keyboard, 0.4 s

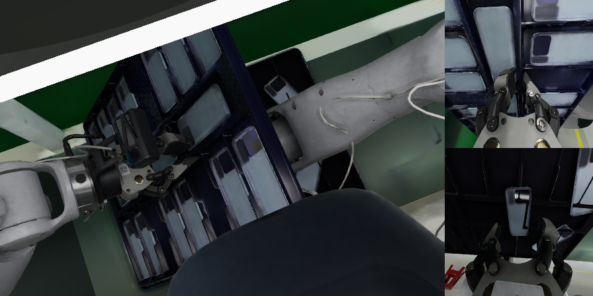R 70 927 187, -10 98 17, 89 1 46, 75. L -50 629 117, 87 35 34, 37 -1 -93, 10. Camera 1003, 0 98 20, 100 0 0

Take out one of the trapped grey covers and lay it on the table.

R> a2 f4 s1 x1 L> x10
